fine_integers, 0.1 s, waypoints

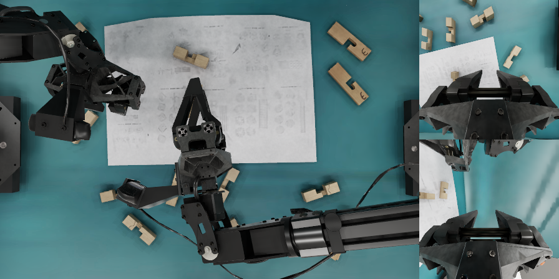R 73 24 217, 98 15 -15, 14 9 99, 48. L 67 187 64, -37 -6 -93, 15 98 -13, 39. Camera -4 6 698, 2 0 -100, 1 -100 0
7293,2368,21744,11796,14707,11851,4822,6711,18660,6440,-2485,-27546,1360,3891

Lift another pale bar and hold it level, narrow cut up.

4342,4613,23093,10549,14127,13974,4864,5868,24654,6840,-9217,-27353,-1165,3970
